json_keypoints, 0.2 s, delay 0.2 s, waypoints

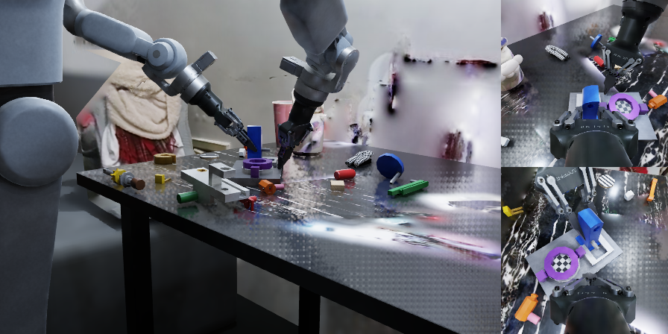R 560 -78 29, -7 43 -90, 99 17 1, 0. L 547 -1 64, 51 -50 -70, -70 -72 0, 28. Camera -278 -1018 304, 61 76 -22, 78 -62 0
{"right": {"points": [568.7, -128.9, 137.6, 550.5, -79.4, 29.3, 570.2, -76.0, 29.4]}, "left": {"points": [485.7, 59.6, 148.1, 530.5, -17.7, 64.4, 564.0, 16.7, 64.4]}}

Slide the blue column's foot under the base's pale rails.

{"right": {"points": [566.6, -129.2, 132.6, 548.3, -80.3, 24.1, 568.0, -76.8, 24.2]}, "left": {"points": [490.6, 53.8, 149.3, 545.1, -11.9, 64.4, 559.0, 2.6, 64.4]}}
